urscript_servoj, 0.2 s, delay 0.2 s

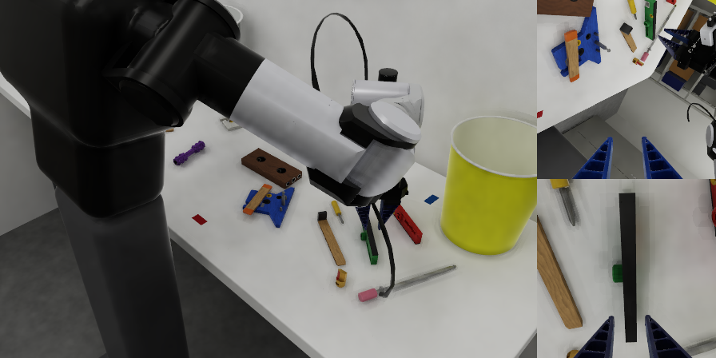R joints -40 -58 42 -93 -62 84 -100, 348 -316 64, 0 0 -100, 72 -69 0, 27. L joints -29 41 -15 -89 103 85 52, 321 73 202, -13 -85 -51, 39 -52 76, 27. Camera -364 -746 822, 54 56 -62, 72 -70 -1
servoj([-0.6938, -1.0092, 0.7329, -1.6201, -1.0765, 1.4677, -1.7468]) # right
rq_move(188) # right
servoj([-0.5021, 0.7238, -0.2585, -1.5473, 1.8063, 1.4808, 0.9031]) # left
rq_move(189) # left

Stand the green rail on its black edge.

servoj([-0.6936, -1.0096, 0.7331, -1.6219, -1.0754, 1.4662, -1.7468]) # right
rq_move(191) # right
servoj([-0.5093, 0.7036, -0.2636, -1.5059, 1.8202, 1.4887, 0.9171]) # left
rq_move(191) # left
